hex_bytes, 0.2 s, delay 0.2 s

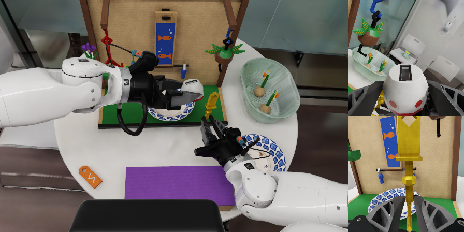R 139 688 431, -32 7 94, 95 9 31, 8. L 78 537 416, 93 24 27, 36 -48 -80, 52. Camera 847, 5 84 54, 100 -6 0

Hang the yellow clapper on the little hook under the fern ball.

800800800800800800FFF8067E38868187D98BADB2
